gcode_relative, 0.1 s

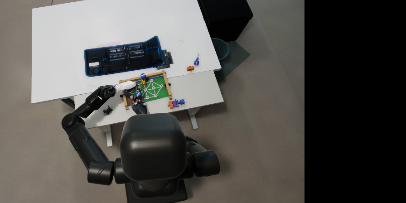R 415 61 44, 89 -6 -44, 19 95 25, 16, tips -33 90 167, -36 132 177, -33 94 115, -52 95 113, -70 99 108. L 420 59 104, -44 -62 -65, 82 -58 0, 30, tips 3 88 164, 5 141 177, 14 99 112, 32 102 111, 50 107 111. Camera 25 -5 1151, 31 -2 -95, -8 -100 -1

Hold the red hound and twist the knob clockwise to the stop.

T1 G91 G1 X0.3 Y-0.7 Z0.0 A0.1 B0.0 C-0.1 S0.0
T2 G91 G1 X0.0 Y0.0 Z0.0 A0.0 B0.0 C0.0 S0.0
